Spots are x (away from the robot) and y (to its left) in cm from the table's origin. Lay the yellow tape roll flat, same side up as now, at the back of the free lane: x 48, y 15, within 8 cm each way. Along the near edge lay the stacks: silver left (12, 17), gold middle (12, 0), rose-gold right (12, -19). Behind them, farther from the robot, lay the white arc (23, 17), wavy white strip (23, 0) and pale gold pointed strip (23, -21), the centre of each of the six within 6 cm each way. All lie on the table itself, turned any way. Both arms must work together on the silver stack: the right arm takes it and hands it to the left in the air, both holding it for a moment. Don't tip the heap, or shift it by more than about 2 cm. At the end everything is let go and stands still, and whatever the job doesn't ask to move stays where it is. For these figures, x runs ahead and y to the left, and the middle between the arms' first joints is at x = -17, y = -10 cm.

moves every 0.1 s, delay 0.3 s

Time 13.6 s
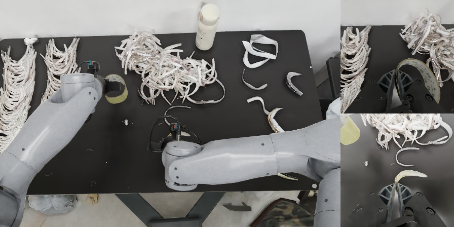C570 R497712303488590543599512502002e580631279 L444711352499586551600500503006e411640250

R466506480500495500498 L479505518500495500495
R476505484499496500498 L485503513500497500495
R478508484499496500498 L488507511500497500495
R474512483500495499498 L487512512500497500495
R469514479500494500498e466505501 L485515513500497500495
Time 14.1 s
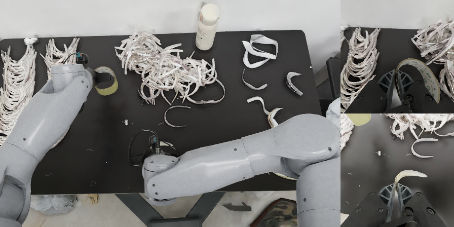C570 R484714294485590541599512508002e567634281 L434712359495586551600500510006e415640253

R478510484500496500498e475500501 L490510509
R485518490 L495516505
R488529493 L497524505
R493523492 L498519501
R497516495 L500514499
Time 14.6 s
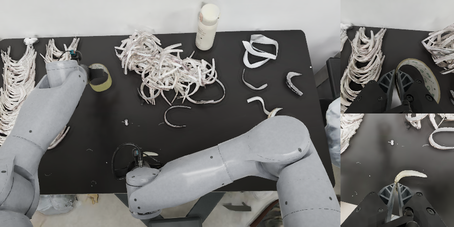C570 R473720287482590540598513515002e556636281 L428718364493585552599500514006e419640257

R499514499 L501512500
R501511498500500500522 L501510499499500500519
R501506497499500499522 L501505498499500500519
R500503498499500500516 L502502499499500500515
R500501499 L502501499
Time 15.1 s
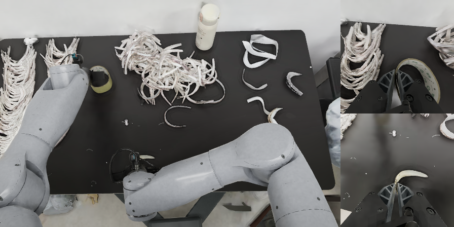C570 R471728286482590541598513515005e552641279 L427725365493585552599500514008e423642259

L502501500
hold
hold
R500493497 L502493497
R501485496 L502485494
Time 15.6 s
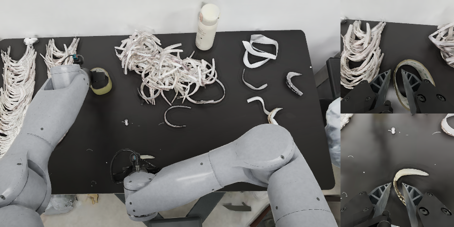C570 R471729285482590540598512515023e553641279 L427725365492586551599500514024e423642259

R504470490 L501469486
R507459484 L501459479
R504472489 L501471487
R501490498e499489504 L500489497
R502500501e497494502
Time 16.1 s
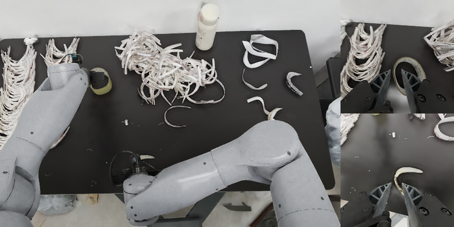C570 R472721282483590540598512515023e554638280 L428718361492586550599501514024e418641256

hold
hold
hold
R513499504501498498500 L504498494501505501500
R526498510502497498500 L509496489501510502500
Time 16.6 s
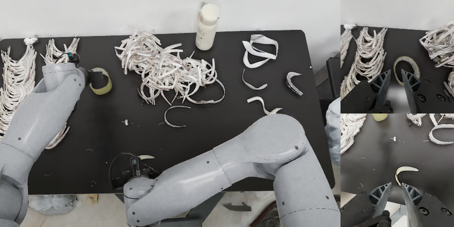C570 R473716280482590540598513515023e555634282 L429713359493586551599500514024e413639252

R535498516502497497500 L512497484501513503500
R537499516502497497500 L513498483500513504500
R535498516502498497500 L512499483500513504500
R536498515501498497500e528480501 L512498485501513503500
R536497516502497497500e529479499 L511497484500513503500
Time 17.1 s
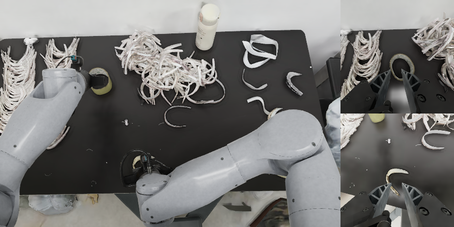C570 R482716284483590541597510520023e562630283 L432710355497585553600503501024e409638249

R536497516502497497500 L511497485500512504500
R536498515502498497505 L512497486501513504505
R537498516502498497505 L514497484501514503505e491487495
R536498515501498498500 L511497485500512503500e491486496
R536498515502498498500 L510496486501512504500
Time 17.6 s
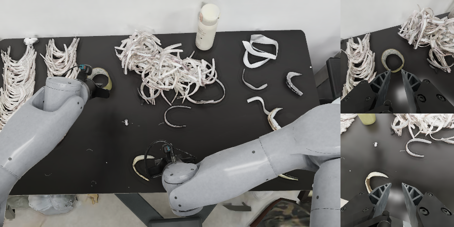C570 R498715291484589542596505526024e576622283 L439708348504584554597509478025e405635245

R538498515502498497500 L512496486501513504500
R536498514501498497500 L512497485500513503500
R536498515502498497500 L512497486500513503500
R537498515502498497500 L512497486501513504500
R536499514501498497500 L512497486501513504500
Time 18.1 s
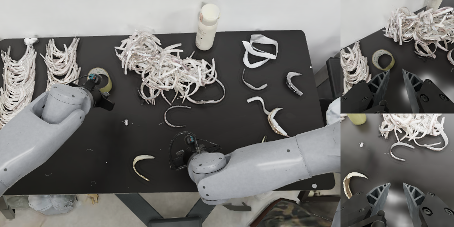C570 R515714298485589544595500532028e591615278 L446706341512584553589514457028e401630242

R536498515502498498500 L512497486501513503500
R537498516502498498500 L512497486501513503500
R537499515502499497500 L511498486500512503500
R537499516502499497506 L512497487500512503505
R538500515502498497506e521497477 L512497487501513503505
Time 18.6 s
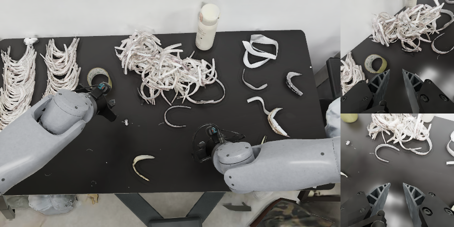C570 R531713305485588545592496538028e603609271 L452704335519584551576520438028e399626240

R538499516502499497500e520498477 L512497487501513503500
R538500515501499498500 L511498487500513504500
R538499516502498498500 L513497488501513504500
R538499515503499498500 L513497488501512503500
R537500514502499498500 L514497486501513502500
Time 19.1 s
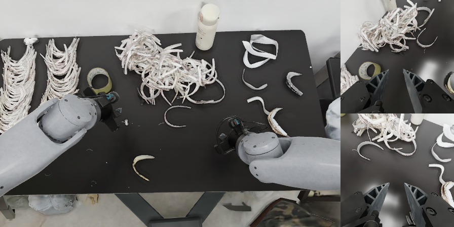C570 R547713312486587547590491543033e613606261 L458702329526584547559525423033e398623239

R538501514502498497500 L515496485502513501500
R537500515503499497500 L515496485503512501500
R537500515502499498500 L515497484503513501500
R538500515502498498500 L516497484502514501500
R538500515502498498500 L515497485502512501500
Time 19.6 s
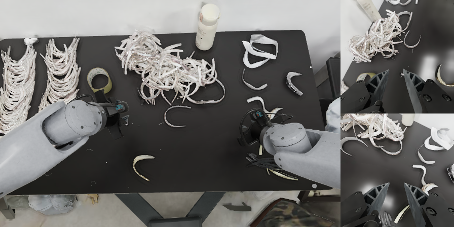C570 R565713320487585550587485548033e619605252 L467699322533584543537531412033e397620239

R537501513502498498500 L515496486503512501500
R538501514503498497500 L516497485502513501500
R537501514502499497500 L515497486502513501500
R537501514502498498500 L516497487503513500500
R537501515503497498500e502504495 L517497486503514500500
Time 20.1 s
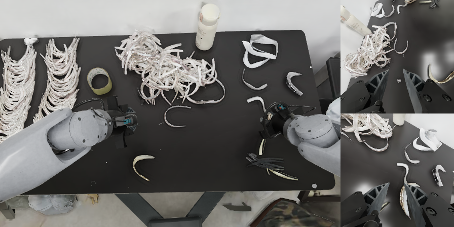C570 R580713327486584552583482552033e622605247 L474697316541582540518535408033e396619238

R538502513502498497500 L515497486502513501500
R536503512502499498500 L516497487502513501500
R537502514502498498500 L518497487503513501500
R536503512502497497500 L517497488503513501500
R535503512502497497500 L516497487502513501500e503504504
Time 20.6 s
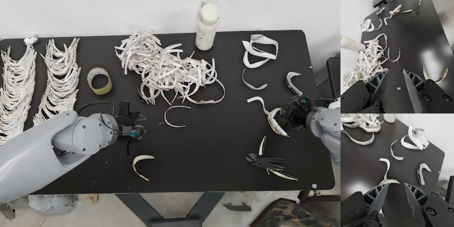C570 R598713335485582556579476556033e622606246 L483694310549581533494541409033e397618239

R532504510501498497500 L514498489502511501500e503505504
R528503509501499497500 L514497492502509500500
R521503507501498498500 L512497493502508500500
R514502504 L508497495501506500500
R512502504 L506498496501505500500
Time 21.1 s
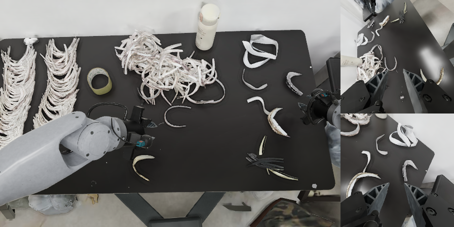C570 R612714341485580558576472559033e621607248 L489693306553580527477544413033e398618241

R511501504 L506499497501504501500
R511501504500499499500 L505499497501504501500
R509501503 L505499496501504500500
R507500503 L504500496500503500500
R506500503501500499500 L503501496
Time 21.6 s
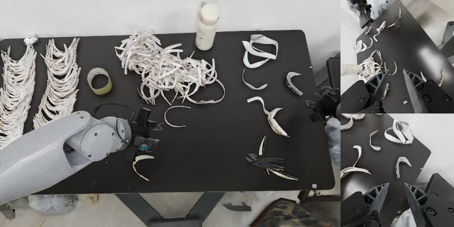C570 R618715343485580558574471560033e620608251 L493692304555580524470546417033e398618242

R506500503 L503501497500503501500
R506501503 L503501497501503501500
R506500503 L503501497
R503500502 L502502497
R502500501 L501502498
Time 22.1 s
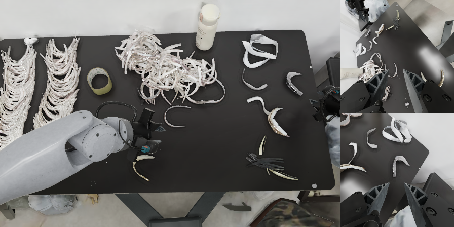C570 R621715344485580558574470560033e619609252 L494691303556580522466547418033e399618243

L501502498
L500502498
L500502498
L500502498
L500502498
L500502499
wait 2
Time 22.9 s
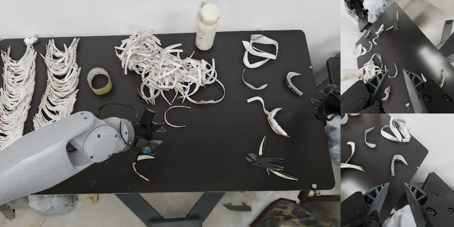C570 R622715345485580558574469560033e619609253 L495691302556580522465547419033e399618243

hold
R494506508
R488512516
R482519520
R481523521
R485525516
R490525510
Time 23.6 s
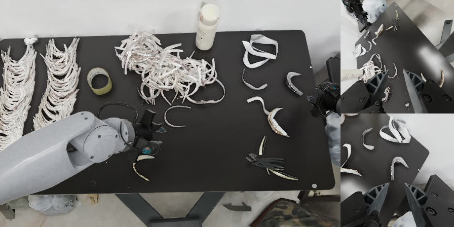C570 R620717349485580559574470560033e616612257 L495692302556580522465547419033e399618243

R495521504
R496516502
R498509501500501500466
R499504499500501500466
R500500500500500499479
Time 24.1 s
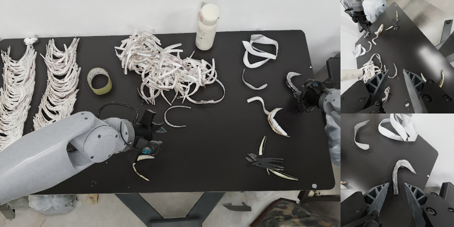C570 R614727355485580559574469560033e608620265 L495692302556580522465547419033e399618243

R500500500500500500493
R501500500500500500493
R501500499500500500493
R500490499
R500480500
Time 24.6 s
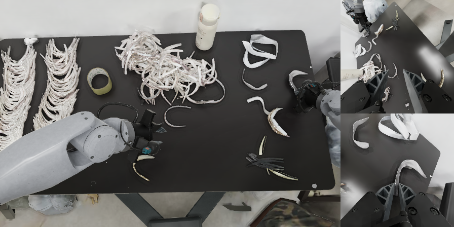C570 R614729355486580559574469560008e607621265 L495692302556580522465547419033e399618243

R503463502
R503452501
R503465503
R502485503
hold
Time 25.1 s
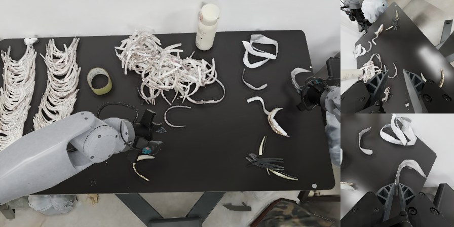C570 R613720355486581557574470561008e610616263 L495692302556580522465547419033e399618243

R501501498
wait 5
R487498494500495499493
R474496488501490498493
R466494486501488499493
R465494486501488499493
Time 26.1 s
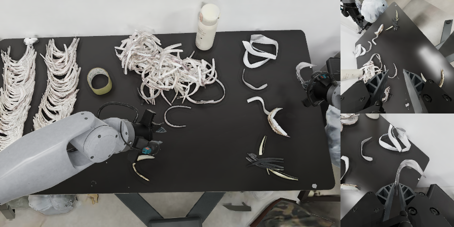C570 R613714355485580558573469561007e613610260 L495692302556580522465547419033e399618243

R466493486501488499493
R465494485501487499493
R466493486501488499493
R466494486501488500493
R466494486501488499493
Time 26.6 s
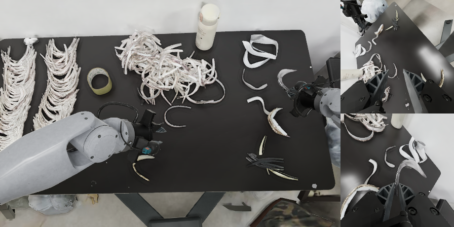C570 R597712347476580555557466574007e616605257 L495692302556580522465547419033e399618243

R466495486501488499493
R466494486501488499493
R466494486501487499493
R465494486501487499493
R465495487500487499493
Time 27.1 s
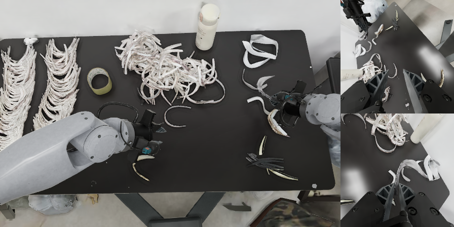C570 R581710339466580550539463584007e617602255 L495692302556580522465547419033e399618243

R465495486501487498493
R465495486501487498493e499499502
R465496485501488499493e498500502
R464496486501488500493
R464496485501487500493
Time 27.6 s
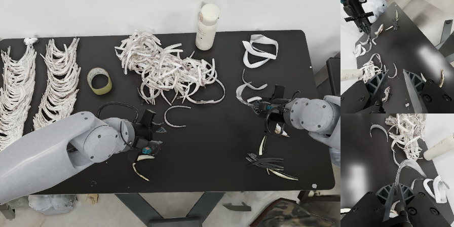C570 R563707331458580542515460591007e615599257 L495692302556580522465547419033e399618243

R463495486502487500493
R463495487502487500493
R462495486501487499493
R463495486501487499493
R463496485502486500493
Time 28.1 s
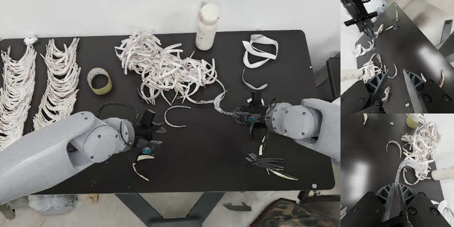C570 R547706324451580535497458591007e613598259 L495692302556580522465547419033e399618243

R463496486502486500493
R463497485501487499493
R463496485501487499493
R467497486501488499493e488502512
R472498488501490500493e490503510
